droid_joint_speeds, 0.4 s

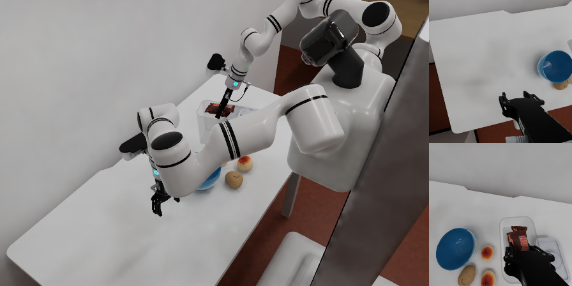R joints 70 77 15 77 76 -44 -130, 434 -148 147, 29 9 -95, 27 -96 -1, 36. L joints -44 -68 -44 -83 -80 71 153, 322 300 153, -1 0 -100, -16 -99 0, 62. Camera -136 744 1006, 40 -60 -70, -83 -56 0

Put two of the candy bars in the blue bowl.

[0.18, -0.13, 0.15, 0.20, 0.12, -0.23, -0.01, 1.00, 0.00, 0.00, 0.00, 0.00, 0.00, 0.00, 0.00, 0.00]
